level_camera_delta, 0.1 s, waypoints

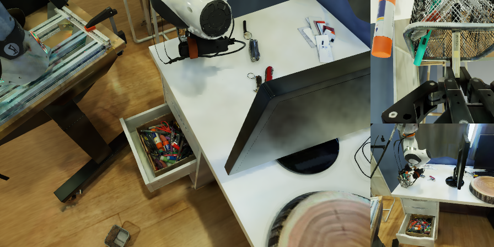R 3 522 671, -17 58 80, -98 0 -21, 14. Camera 662, 0 89 46, 100 0 0

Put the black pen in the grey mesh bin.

R504509502499497500513
